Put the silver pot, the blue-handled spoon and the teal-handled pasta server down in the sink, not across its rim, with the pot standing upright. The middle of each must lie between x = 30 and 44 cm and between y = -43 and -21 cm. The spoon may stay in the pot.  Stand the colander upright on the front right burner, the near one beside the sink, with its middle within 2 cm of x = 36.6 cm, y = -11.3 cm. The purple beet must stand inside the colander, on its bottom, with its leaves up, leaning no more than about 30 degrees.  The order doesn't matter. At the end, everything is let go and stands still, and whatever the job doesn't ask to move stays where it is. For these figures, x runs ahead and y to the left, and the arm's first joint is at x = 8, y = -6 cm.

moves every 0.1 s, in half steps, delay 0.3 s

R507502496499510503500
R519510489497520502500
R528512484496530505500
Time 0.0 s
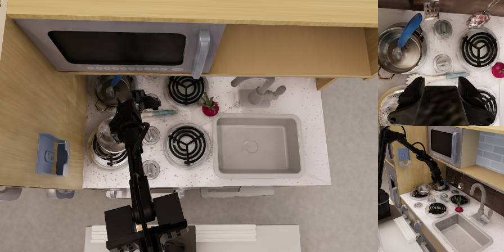C577 R485689307508593535401510497056

R530512480494538506500
R532514476493540507500
R532514476494540506500
R534520475494542506493
R532524472494542506493
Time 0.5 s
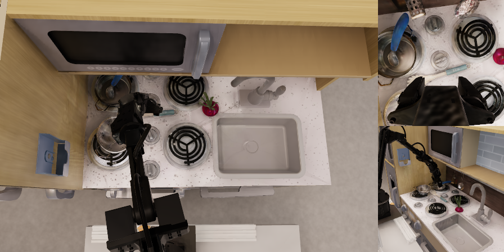C577 R487690304510594531402504520056

R534530472494542506488
R534536472494540506491
R533540478496540505481
R529540483496540505485
R528540491495538503492
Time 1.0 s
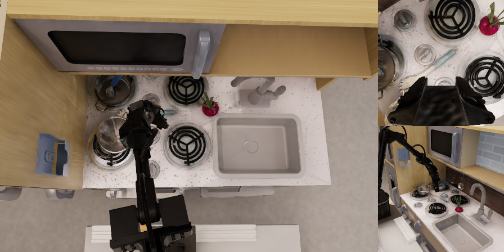C577 R493695298513596524416497555043

R526536499495540503500
R523530509494540502500
R520524515494540502500
R517518522492540503500
R516518523492540503500
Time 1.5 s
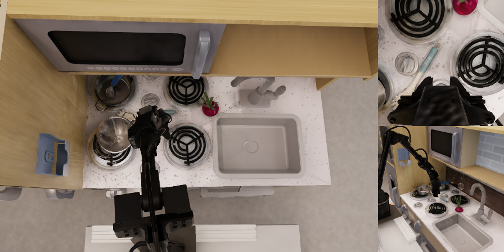C577 R496702297514597518441494580029

R513516513495528503500
R508516509495524503500
R509512511493528504500
R508512512495526503500
R510512508495522503500
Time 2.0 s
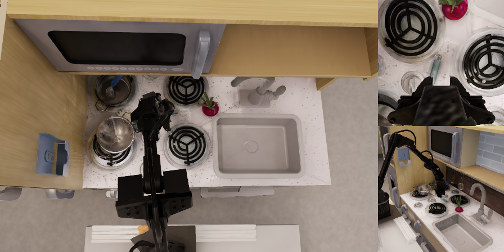C577 R498703302518598512461496592029

R509516506495518503500
R508520504496518505500
R507522503495518503500
R507518503495518503500
R506514498495512503500
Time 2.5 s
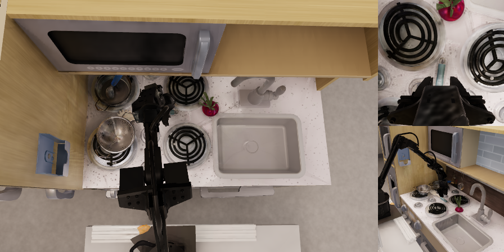C577 R498704306517598508474496596029

R507512496497508502500
R507510493497508502500
R507510493497508502500
R508510494497508502500
R507510493497508502500
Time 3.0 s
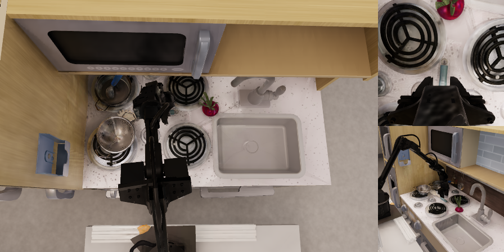C577 R499706307517598507479497598029

R506510494497508502500
R506510494497506502500
R506510494497506502500
R506510494497506502500
R506510494497506502500
R507510493497506502500
R506510494497506502500
R508528490497506502500
R508544487497506502500
R509548489497508502500
R509542492497506502500
R509528492496506501471
R507518493497506499471
R508512494498506501485
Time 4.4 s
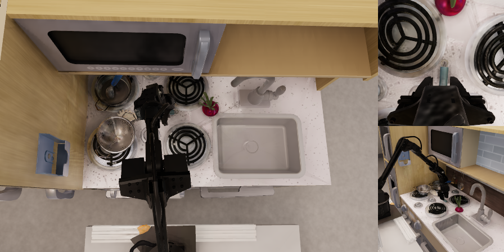C577 R499711307516598507480497598029

R508510497498502501487
R508512497498502501487
R507510496498504501487
R509502496
R511494498
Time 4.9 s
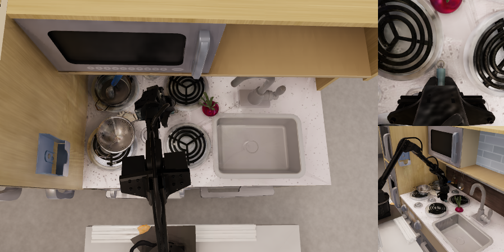C577 R499712306517598505481498598013

R520482501
R530470509
R526480507
R514492503502506503490
R508502497
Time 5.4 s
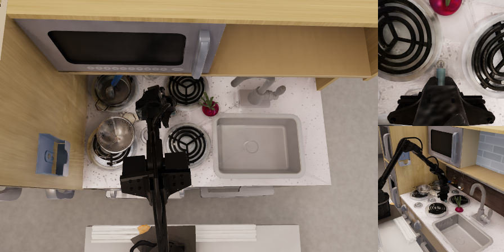C577 R501710306518598503480501598013

R505504497
R505502497
R505502497
R505504497
R505504497
R503502498
hold
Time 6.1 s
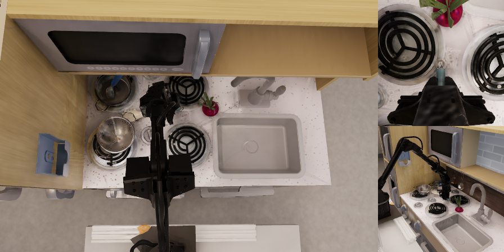C577 R502709307517598504481499598013

hold
hold
hold
hold
hold
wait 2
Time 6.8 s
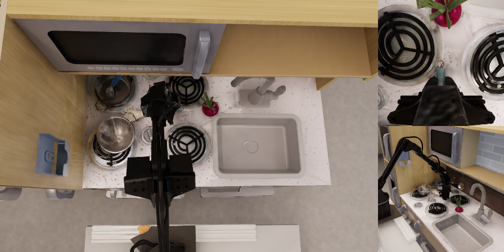C577 R503709307516599504482499598013

hold
R501496494503506493490
R501492490503512486490
R510490479506514477490
R521490474508512468490
R548470468504502473490
R574450467502494482490
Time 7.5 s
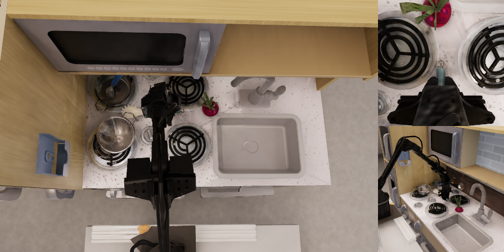C577 R504708305521598504497497600013

R590436473502490492490
R606430479501486497490
R609432480500486500490
R606436479498488504490
R592448479497492507490
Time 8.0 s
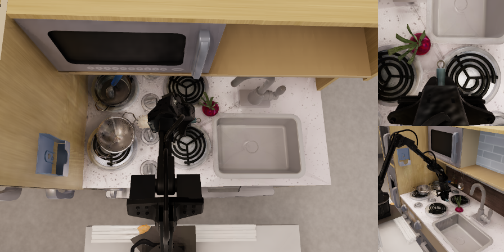C577 R519697297532595505491498600013

R580458480496494505490
R574462484498492504490
R547476490
R545480489499496506490
R559476487496484508490
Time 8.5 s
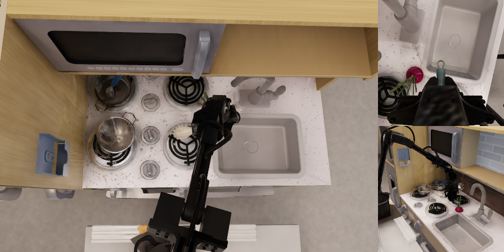C577 R540686293527596505475502597013

R569472488497486507490
R578486484496486508490
R579500485494478509490
R559508487494486506490
R545538489494484506490
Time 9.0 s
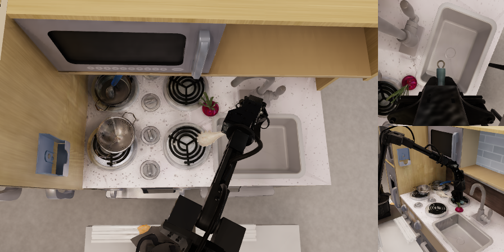C577 R553679291521597508461501592013

R537560494496474508490
R526554499496482505490
R518560498498486504490
R511568505501480502490
R506580506499480503490
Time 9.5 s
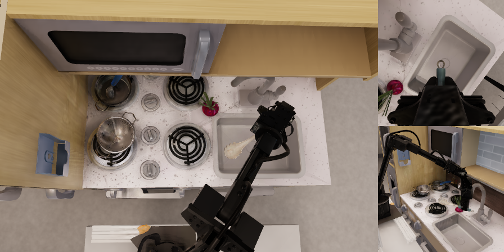C577 R564687289514599506444503583013

R498584504498482504490
R493586504498484501490
R491584504498484501490
R486584504498484504490
R485580503498486504490
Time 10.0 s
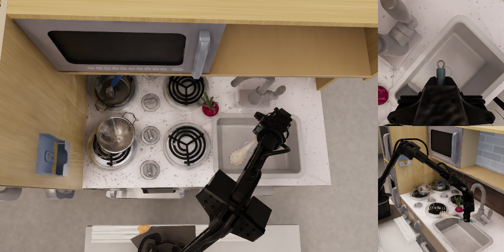C577 R567702293514598512430501572013

R485570503499490503490
R488548503498492501490
R489540502498494501490
R492538506500494500490
R492536503500494500490
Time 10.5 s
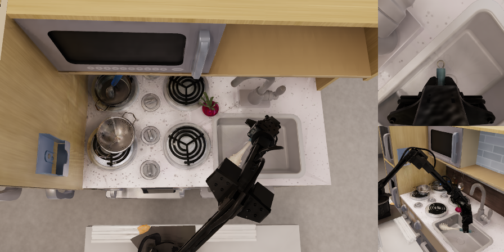C577 R565718293510599513424500565013

R492532503500494500490
R493524504
R493518504
R493518504
R495522503
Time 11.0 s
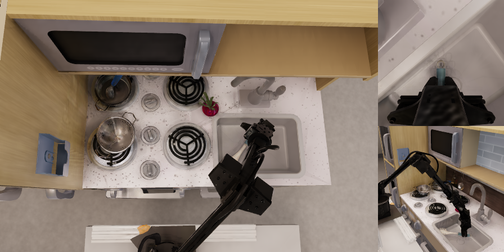C577 R564725293510599513422499563013

R496522505
R494520502
R494514502498496501514
R496508501498496501510
R496508501498498501507
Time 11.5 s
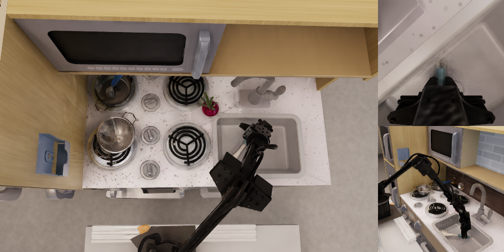C577 R564727293510599514422499563013

R496506501
R496506501
R496508501
R494508499
R496506501
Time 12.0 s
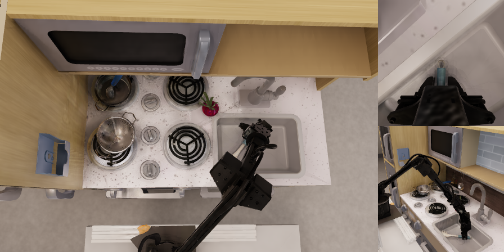C577 R564728294510599514422499562022

R496506501
R496506501
R496506501
R496506501
R496506501
R496506501
R497504499
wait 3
R490476499501498497500
R482450498
R453428495503498493500
R432410500507496488500
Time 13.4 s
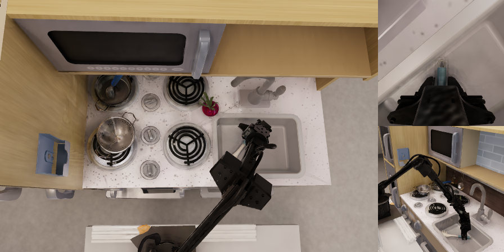C577 R563728293509599513421499562022

R412412501507488486500
R405416506508484483500
R415432509505484487506
R426448511505484489506
R433458511505484489500
